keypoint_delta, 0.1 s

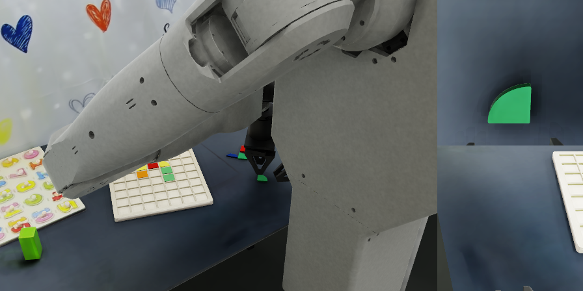R 125 660 823, -91 33 -25, -26 1 97, 10. L 94 736 953, 0 100 0, -17 0 -99, 35. Camera 779, 0 58 81, 100 0 0

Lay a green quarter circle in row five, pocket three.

R500500500502500496499500505 L503501501499499494502500502
